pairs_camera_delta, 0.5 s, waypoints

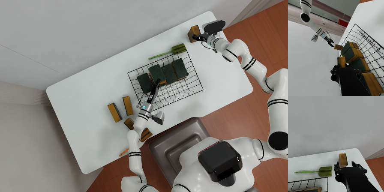R 312 -342 1112, -17 -48 86, 95 -30 3, 61. L 80 -74 1087, 40 -86 31, 12 39 91, 24. Camera 1225, 0 -8 -100

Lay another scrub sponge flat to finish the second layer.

R: position x=+1 y=+1 z=+1 rotation rx=+0.0 ry=+0.2 rz=-0.1 grip=+1 | L: position x=-4 y=+0 z=+45 rotation rx=+0.4 ry=+0.7 rz=+0.6 grip=-7
